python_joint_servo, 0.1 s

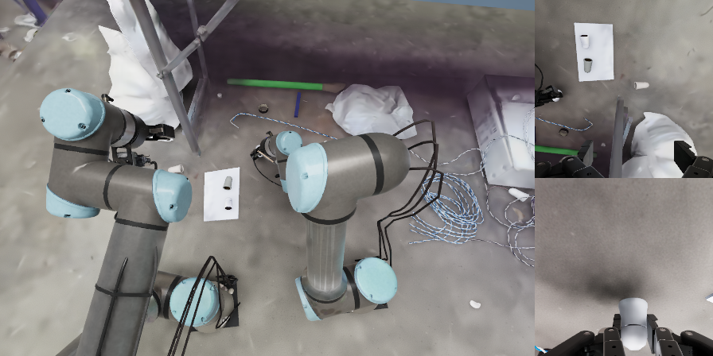R joints 97 -67 127 -184 -76 -21, 558 26 50, 50 31 -81, -53 85 -1, 29. L joints 72 -127 111 -103 -81 -14, 374 304 428, 50 1 -87, 1 100 1, 88. Camera -86 40 1007, 47 -3 -88, -11 -99 -2
right.servo_j([1.696, -1.163, 2.223, -3.218, -1.333, -0.368])
right.gripper.move(0.029)
left.servo_j([1.262, -2.212, 1.933, -1.797, -1.416, -0.253])
left.gripper.move(0.088)

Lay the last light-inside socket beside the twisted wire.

right.servo_j([1.764, -1.235, 2.007, -2.658, -1.476, -0.392])
right.gripper.move(0.000)
